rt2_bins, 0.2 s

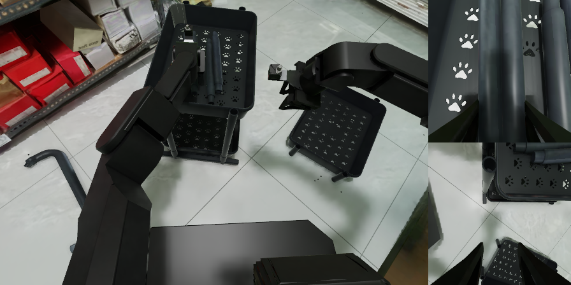R 467 -137 498, 23 28 -93, 97 -17 19, 42. L 709 114 373, 54 -1 -84, -3 -100 -2, 49. Camera 131 85 951, 43 -6 -90, -6 -100 4

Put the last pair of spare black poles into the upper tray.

0 128 128 128 128 128 128 148 128 128 128 128 128 128 240
